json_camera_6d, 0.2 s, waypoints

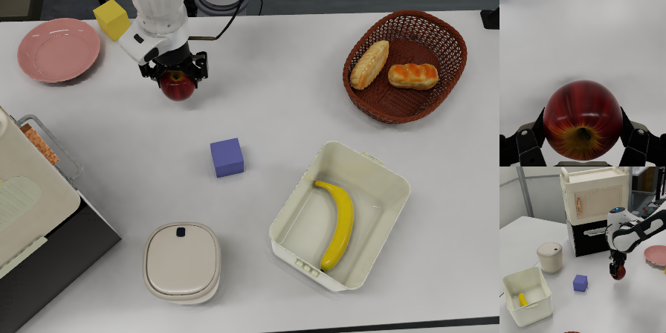R -161 -187 945, -2 40 92, -100 -2 -1, 77. Camera 858, 2 -42 -91
{"arm": {"position": [-0.161, -0.187, 0.945], "rotation": [-0.012, 0.917, -0.398, -1.000, -0.019, -0.013], "gripper": 0.077}}

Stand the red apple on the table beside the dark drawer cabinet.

{"arm": {"position": [-0.207, -0.197, 0.946], "rotation": [-0.011, 0.911, -0.413, -1.000, -0.018, -0.012], "gripper": 0.036}}
